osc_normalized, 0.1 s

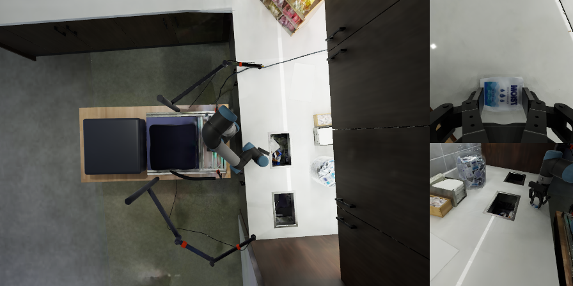R 313 -119 19, -1 0 -100, 89 -46 -1, 45. Camera -7 65 1994, 0 -3 -100, 100 -1 0

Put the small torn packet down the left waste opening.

[0.000, 0.000, 0.035, 0.000, 0.000, 0.000, 0.88]
